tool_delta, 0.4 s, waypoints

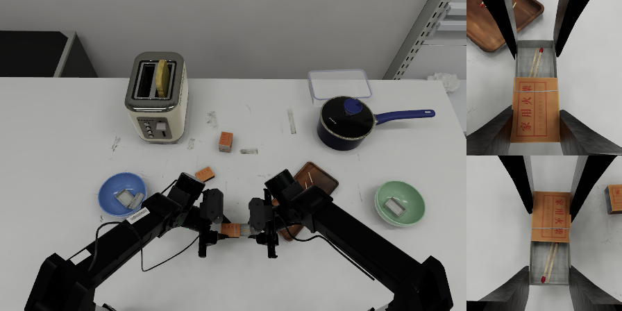R 53 839 258, -55 84 -1, -1 0 100, 34. L -16 841 259, 70 72 -3, -2 -2 -100, 37. Camera 902, 0 87 50, 100 -1 0

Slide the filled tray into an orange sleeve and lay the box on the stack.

R513500509500500500499 L499501500499500499497
